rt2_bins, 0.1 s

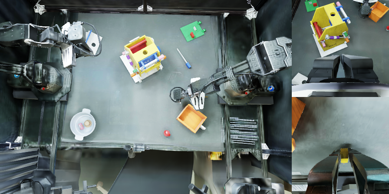R -58 -294 17, 2 -31 -95, 100 7 0, 10. L 39 197 327, 8 -65 -76, -99 -13 1, 0. Camera -267 -11 1064, 19 0 -98, 2 -100 1

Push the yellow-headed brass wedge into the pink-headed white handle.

0 128 128 136 129 128 128 255 128 128 128 128 128 128 255
